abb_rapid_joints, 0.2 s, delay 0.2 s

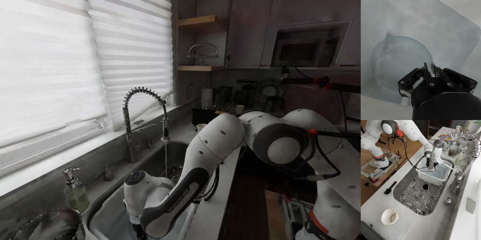R joints 19 47 3 -93 -5 141 1, 632 255 -154, -1 0 -100, -39 92 1, 16. Camera 328 534 548, 40 -84 -36, -90 -43 0
MoveAbsJ [18.6,46.8,3.3,-93.1,-4.7,141.1,0.9], vmax, fine, tool0;
g_MoveTo 16.0;

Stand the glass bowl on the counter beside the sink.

MoveAbsJ [18.5,42.2,3.5,-94.9,-4.3,138.4,0.9], vmax, fine, tool0;
g_MoveTo 0.0;
